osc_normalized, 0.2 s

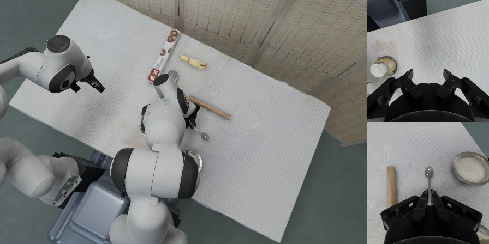R 466 -185 54, -13 -50 -86, -97 23 1, 8. L 400 256 212, 0 0 -100, 22 98 0, 85. Camera 199 -273 1271, 21 11 -97, 46 -89 0

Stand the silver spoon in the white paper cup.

[-0.020, 0.101, 0.151, 0.165, -0.051, -0.152, 1.00, 0.000, 0.000, 0.000, 0.000, 0.000, 0.000, -1.00]
